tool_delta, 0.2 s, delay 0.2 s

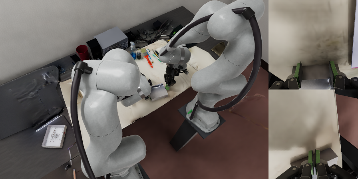R 233 1031 641, -10 88 -46, 30 -41 -86, 6. L 86 1038 587, 32 94 11, -31 0 95, 55. Camera 1056, 0 85 52, 100 0 0

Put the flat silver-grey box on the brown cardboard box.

R496501501500500500499 L495498501501500500499
